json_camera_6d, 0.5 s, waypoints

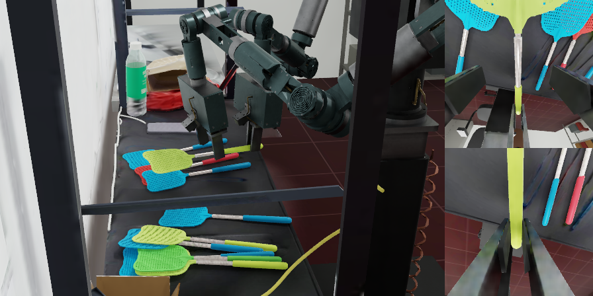R 73 -9 1331, -6 91 40, -42 -39 82, 12. L -26 -5 1281, 16 86 48, -42 -39 82, 80. Camera 658, 0 -91 -42
{"right": {"position": [0.073, -0.009, 1.331], "rotation": [-0.907, 0.118, -0.405, -0.418, -0.391, 0.820], "gripper": 0.012}, "left": {"position": [-0.026, -0.005, 1.281], "rotation": [-0.895, 0.330, -0.302, -0.419, -0.385, 0.822], "gripper": 0.080}}

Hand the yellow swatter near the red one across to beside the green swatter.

{"right": {"position": [0.072, -0.025, 1.322], "rotation": [-0.907, 0.111, -0.407, -0.417, -0.387, 0.822], "gripper": 0.000}, "left": {"position": [-0.026, -0.005, 1.281], "rotation": [-0.895, 0.329, -0.301, -0.418, -0.384, 0.823], "gripper": 0.074}}
